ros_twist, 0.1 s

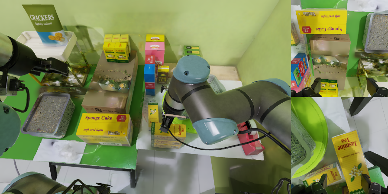R 316 -11 209, 1 11 -99, -93 36 3, 66. L 375 360 419, 45 0 -89, 0 100 0, 87. Camera 73 37 771, 53 6 -85, 5 -100 -4

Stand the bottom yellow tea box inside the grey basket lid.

right_twist: {linear: {x: 0.051, y: 0.022, z: -0.006}, angular: {x: -0.08, y: 0.06, z: -0.45}}
right_gripper: {position: 0.066}
left_twist: {linear: {x: 0.000, y: 0.000, z: 0.000}, angular: {x: 0.00, y: 0.00, z: 0.00}}
left_gripper: {position: 0.087}
